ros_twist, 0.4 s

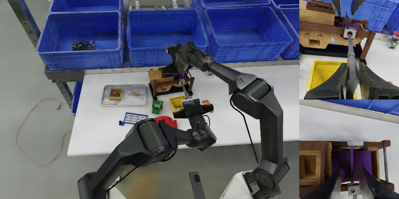R 484 -77 150, 50 -7 -86, 11 -98 15, 22. L 329 -97 118, 97 -4 -25, 1 -98 20, 15. Camera -137 126 733, 62 -7 -78, -11 -99 0

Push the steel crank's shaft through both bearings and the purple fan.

right_twist: {linear: {x: 0.000, y: 0.000, z: 0.000}, angular: {x: 0.00, y: 0.00, z: 0.00}}
right_gripper: {position: 0.022}
left_twist: {linear: {x: 0.000, y: -0.001, z: 0.004}, angular: {x: 0.00, y: 0.00, z: 0.00}}
left_gripper: {position: 0.000}
